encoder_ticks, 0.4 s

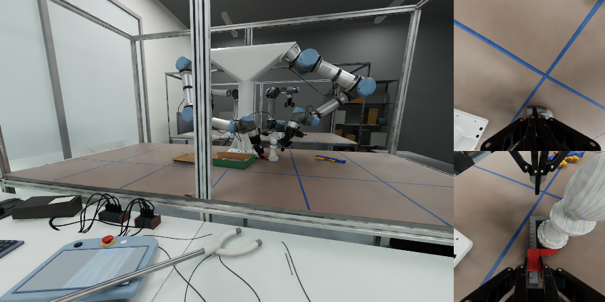R joints 17 -33 66 -61 115 -35, 278 171 21, -18 33 -93, 88 48 0, 26. L joints -6 -74 -117 -144 -83 155, 207 322 65, 19 -33 -92, 87 48 0, 0. Camera 1688 256 341, -95 -23 -20, -24 97 0
2245,1678,2795,1359,3356,1653,26,1980,1200,712,405,1098,3816,0

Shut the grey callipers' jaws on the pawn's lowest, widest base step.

2246,1679,2792,1359,3361,1653,40,1979,1200,712,405,1098,3817,0
